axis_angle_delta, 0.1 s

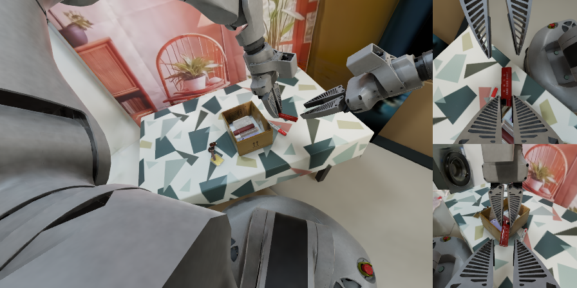R 494 -4 212, 11 76 -65, 99 -14 0, 40. L 513 90 174, -1 -28 -96, -97 23 -6, 21. Base. Head 25 54. Camera 29 48 643, 51 36 -78, 32 -92 -22

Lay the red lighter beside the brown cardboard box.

right position: 0.0 0.0 0.0; rotation: 0.97 -0.01 0.25 0.1; gripper: 4.2
left position: -0.2 -0.3 0.2; rotation: -0.18 0.49 0.85 4.8; gripper: 1.6
base: 0.0 0.0 0.0
